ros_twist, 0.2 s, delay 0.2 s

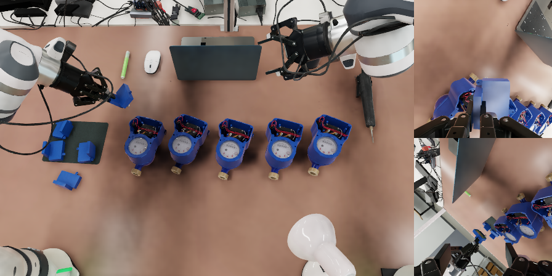R 536 -86 334, 13 82 -56, -72 -31 -62, 74. L 490 364 207, 10 -57 -81, 51 -67 53, 11. Camera 10 8 957, 42 7 -90, 5 -100 -5

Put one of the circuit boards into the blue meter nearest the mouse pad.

right_twist: {linear: {x: -0.037, y: 0.275, z: -0.066}, angular: {x: 0.53, y: 0.36, z: -0.08}}
right_gripper: {position: 0.074}
left_twist: {linear: {x: 0.015, y: -0.235, z: 0.078}, angular: {x: -1.10, y: 0.61, z: 0.43}}
left_gripper: {position: 0.000}
